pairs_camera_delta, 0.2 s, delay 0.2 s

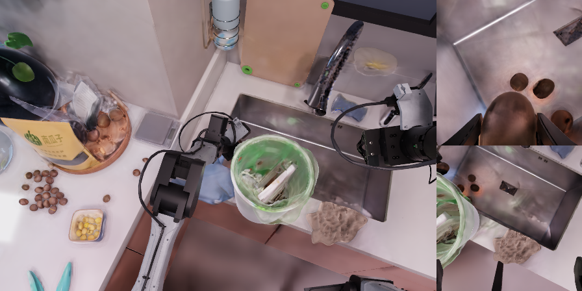R 337 -3 583, -2 0 100, 99 -13 2, 98. L 63 -6 1076, 47 -4 88, 64 71 -31, 40. Camera 842, -2 -45 -89

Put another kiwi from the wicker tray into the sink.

R: position x=+0 y=+0 z=+0 grip=+1 | L: position x=+35 y=-10 z=+21 rotation rx=+3.5 ry=+5.5 rz=+4.9 grip=-2
